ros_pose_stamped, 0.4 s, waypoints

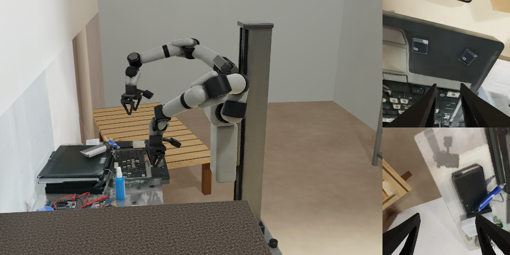R 428 -294 177, 0 0 -100, 42 91 0, 67. L 353 118 70, 9 2 -100, -23 97 -1, 29. Base. Camera 457 1825 855, -14 -93 -34, -99 15 0
right_pose: {position: {x: 0.4276, y: -0.2940, z: 0.1774}, orientation: {x: -0.213, y: -0.977, z: 0.001, w: 0.000}}
right_gripper: {position: 0.0673}
left_pose: {position: {x: 0.3528, y: 0.1181, z: 0.0698}, orientation: {x: -0.116, y: 0.992, z: 0.002, w: 0.047}}
left_gripper: {position: 0.0294}
base: {forward: 0.0000, left: 0.0000, turn_left: 0.000}

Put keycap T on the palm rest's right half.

right_pose: {position: {x: 0.4278, y: -0.2940, z: 0.1774}, orientation: {x: -0.214, y: -0.977, z: 0.001, w: 0.000}}
right_gripper: {position: 0.0682}
left_pose: {position: {x: 0.3659, y: 0.1789, z: 0.0697}, orientation: {x: -0.303, y: 0.952, z: -0.021, w: -0.047}}
left_gripper: {position: 0.0302}
